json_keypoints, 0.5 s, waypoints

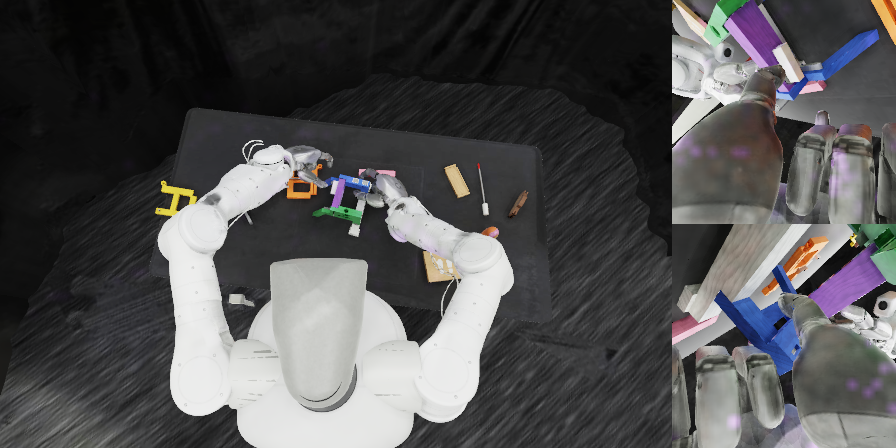R 549 -83 58, 23 75 -62, -96 29 -1, 31, tips -46 -75 199, -43 -114 199, -24 -78 98, -3 -82 92, 18 -87 80. L 562 24 111, -18 -47 -87, 98 -15 -12, 57, tips -51 61 200, -51 129 200, -25 75 101, -5 78 96, 15 80 86. Camera 42 -27 1288, 30 1 -96, 2 -100 -1
{"right": {"points": [520.5, -172.4, 132.3, 573.2, -90.0, 58.2, 524.0, -75.2, 57.5], "thumb": [-46.2, -75.3, 198.9], "index": [-43.5, -114.0, 198.9], "middle": [-23.6, -78.0, 98.2], "ring": [-2.6, -81.6, 91.9], "little": [17.5, -86.7, 80.2]}, "left": {"points": [583.4, 79.7, 215.4, 600.2, 18.0, 106.8, 524.5, 29.8, 115.8], "thumb": [-51.2, 60.6, 199.9], "index": [-50.6, 128.8, 200.2], "middle": [-25.4, 74.9, 100.6], "ring": [-5.2, 77.6, 96.0], "little": [15.2, 80.4, 85.8]}}

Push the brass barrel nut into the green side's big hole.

{"right": {"points": [516.8, -181.4, 131.0, 570.8, -99.6, 56.8, 518.9, -83.9, 56.0], "thumb": [-46.0, -75.7, 198.7], "index": [-43.3, -113.5, 198.8], "ring": [-2.7, -81.7, 91.8]}, "left": {"points": [583.7, 79.8, 215.5, 601.0, 18.0, 106.8, 524.1, 30.0, 116.0], "thumb": [-50.9, 61.3, 199.9], "index": [-50.5, 128.6, 200.2], "little": [15.2, 80.5, 85.7]}}
